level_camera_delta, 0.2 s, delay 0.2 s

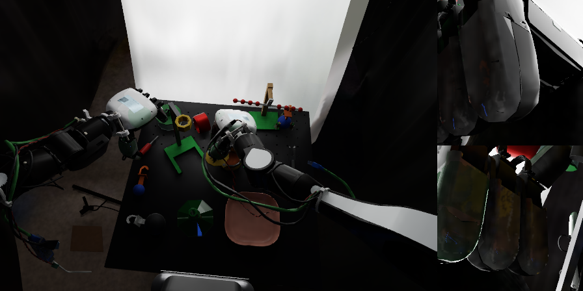R -9 680 396, -77 63 9, -12 0 -99, 14, tips 39 91 68, 39 52 72, 24 75 5, 40 72 -8, 55 71 -20. L -172 646 409, 36 93 -2, 54 -19 82, 95, tips 11 -132 82, 13 -12 86, 14 -73 18, 31 -74 7, 48 -74 -3. Camera 740, 1 86 51, 100 -1 0

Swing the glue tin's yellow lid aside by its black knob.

R491498490498465499486t500500500
